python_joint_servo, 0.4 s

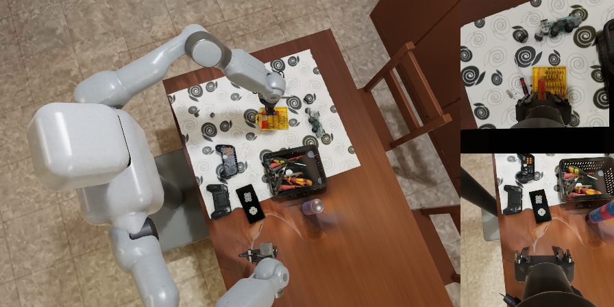R joints 94 33 -166 109 48 -7 -40, 342 -384 121, 3 20 -98, 99 -15 0, 70. L joints -36 -80 123 -59 -147 41 -8, 599 152 19, 11 -3 -99, -28 -96 0, 23. Camera 258 -273 1454, 7 21 -98, 95 -33 0
right.servo_j([1.649, 0.572, -2.893, 1.904, 0.835, -0.121, -0.698])
right.gripper.move(0.070)
left.servo_j([-0.635, -1.392, 2.140, -1.027, -2.566, 0.712, -0.142])
left.gripper.move(0.023)

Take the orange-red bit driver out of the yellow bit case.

left.servo_j([-0.691, -1.378, 2.137, -1.075, -2.582, 0.725, -0.153])
left.gripper.move(0.011)
